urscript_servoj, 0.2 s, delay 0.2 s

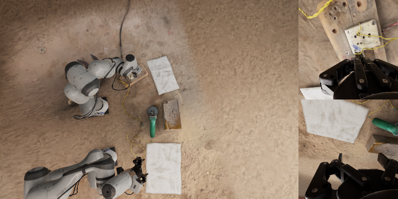R joints -3 -64 -6 -161 -3 126 -7, 347 -303 408, 48 -2 -88, -2 100 -4, 87. L joints 1 8 28 -145 -8 152 38, 401 482 88, 0 0 -100, 2 100 0, 5. Camera 431 -49 1406, 4 18 -98, 98 -22 0
servoj([-0.0603, -1.1167, -0.0995, -2.8099, -0.0598, 2.1958, -0.1256]) # right
rq_move(1) # right
servoj([0.0172, 0.1463, 0.4938, -2.5266, -0.1438, 2.6475, 0.6679]) # left
rq_move(241) # left

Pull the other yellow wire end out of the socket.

servoj([-0.0497, -1.0941, -0.0803, -2.8096, -0.0506, 2.2117, -0.1052]) # right
rq_move(116) # right
servoj([0.0172, 0.1479, 0.4928, -2.5242, -0.1470, 2.6471, 0.6694]) # left
rq_move(145) # left
